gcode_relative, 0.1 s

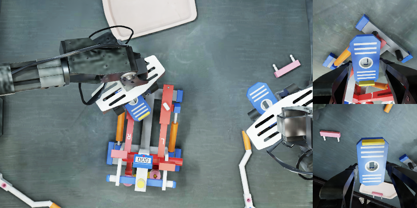R 26 -229 173, 17 -1 -98, -54 83 -11, 45. L 39 47 89, -20 1 -98, 56 -82 -12, 46. Camera 3 6 871, 3 -2 -100, 0 -100 2

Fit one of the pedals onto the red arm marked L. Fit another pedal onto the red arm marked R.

T1 G91 G1 X0.0 Y0.0 Z0.0 A0.0 B0.0 C0.0 S33.5
T2 G91 G1 X-0.3 Y-0.4 Z-1.0 A0.0 B0.0 C0.0 S32.7
